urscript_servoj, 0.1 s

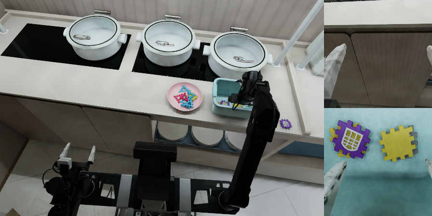R joints -8 127 -111 55 1 -2, 446 -386 64, 30 -3 -95, -8 -100 0, 99. L joints -1 2 1 -1 -1 2, 134 330 112, 100 -1 -6, -1 -100 -6, 99. Camera -120 -27 894, 52 3 -85, 8 -100 1
servoj([-0.1345, 2.2122, -1.9420, 0.9659, 0.0133, -0.0411]) # right
rq_move(1) # right
servoj([-0.0117, 0.0342, 0.0188, -0.0126, -0.0149, 0.0403]) # left
rq_move(0) # left

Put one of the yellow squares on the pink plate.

servoj([-0.1347, 2.2236, -1.9312, 0.9466, 0.0123, -0.0392]) # right
rq_move(0) # right
